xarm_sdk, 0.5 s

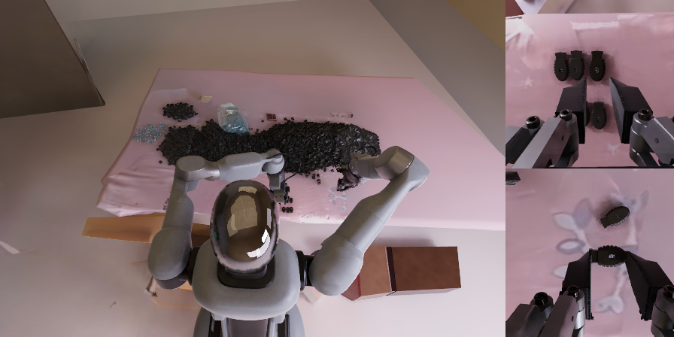R 519 -435 59, 18 2 -98, 8 -100 -1, 29. L 431 -139 48, -18 -22 -96, 2 97 -22, 21. Camera -196 -27 1273, 56 3 -83, 5 -100 0
right.set_servo_cartesian([519.0, -435.0, 59.3, -179.6, -10.3, 4.8])
right.set_gripper_position(247)
left.set_servo_cartesian([431.1, -139.4, 48.4, -166.9, -10.0, 176.4])
left.set_gripper_position(184)

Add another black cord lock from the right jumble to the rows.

right.set_servo_cartesian([519.1, -436.0, 62.3, -179.9, -10.3, 4.8])
right.set_gripper_position(197)
left.set_servo_cartesian([431.6, -139.4, 48.9, -166.9, -10.0, 176.4])
left.set_gripper_position(175)
